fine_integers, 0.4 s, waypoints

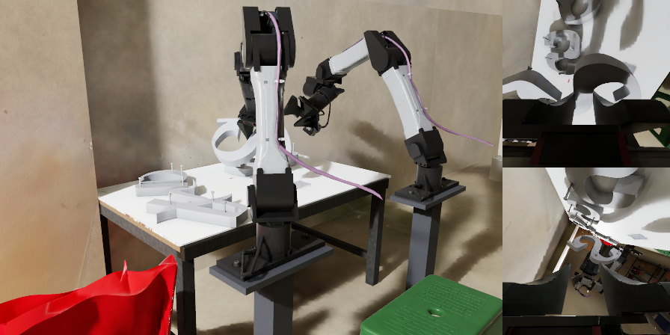R 430 -209 151, 21 80 -56, -89 -8 -45, 59. L 365 -3 125, 30 -51 -81, -93 -33 -14, 34. Camera -538 835 378, 71 -65 -26, -67 -74 0
43036,-20882,15062,-17812,12874,4273,5880,36487,-345,12516,22300,-16522,8411,3400

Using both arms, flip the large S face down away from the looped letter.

42719,-17794,15266,-18349,12112,4390,5872,36504,-4713,17728,19825,-13841,11900,1800
